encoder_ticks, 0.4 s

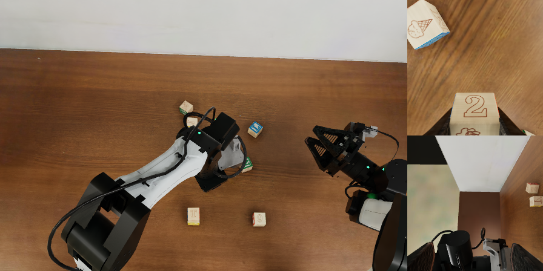R joints -21 105 34 80 -73 99, 383 -218 203, 61 79 2, 1 2 -100, 60. L joints -35 114 80 -50 2 24, 320 20 66, 8 -10 -99, -85 -52 -2, 30. Camera 37 26 906, 43 1 -90, 5 -100 1
1805,3241,2434,2962,1219,3171,60,1647,3340,2958,1484,2068,2318,30

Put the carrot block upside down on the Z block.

1873,3213,2392,2959,1217,3163,60,1717,3173,2836,1607,2240,2415,18
